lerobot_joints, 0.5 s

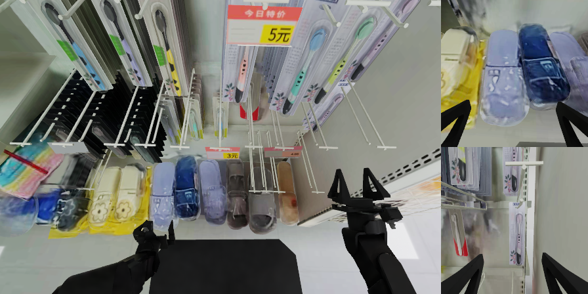R joints 25 12 -11 -90 -10 12 -42, 411 -317 593, 95 3 32, 3 -100 2, 68. L joints 8 -6 14 1 -14 -6 50, 353 266 222, 85 0 -53, 0 -100 0, 99. Torso joints 107. Base. Camera 220 24 1056, 50 -1 -86, -1 -100 0
{"right_j1.pos": 25.0, "right_j2.pos": 11.8, "right_j3.pos": -11.3, "right_j4.pos": -89.9, "right_j5.pos": -10.2, "right_j6.pos": 11.9, "right_j7.pos": -41.8, "right_grip.pos": 68, "left_j1.pos": 7.9, "left_j2.pos": -5.9, "left_j3.pos": 14.0, "left_j4.pos": 0.7, "left_j5.pos": -13.7, "left_j6.pos": -6.0, "left_j7.pos": 49.5, "left_grip.pos": 99, "t1.pos": 107.0, "forward.pos": 0.0, "left.pos": 0.0, "turn_left.pos": 0.0}

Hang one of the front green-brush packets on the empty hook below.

{"right_j1.pos": 30.9, "right_j2.pos": 5.4, "right_j3.pos": -10.8, "right_j4.pos": -111.5, "right_j5.pos": -8.4, "right_j6.pos": 6.8, "right_j7.pos": -26.5, "right_grip.pos": 69, "left_j1.pos": 7.9, "left_j2.pos": -5.9, "left_j3.pos": 14.0, "left_j4.pos": 0.7, "left_j5.pos": -13.7, "left_j6.pos": -6.0, "left_j7.pos": 49.5, "left_grip.pos": 99, "t1.pos": 107.0, "forward.pos": 0.0, "left.pos": 0.0, "turn_left.pos": 0.0}
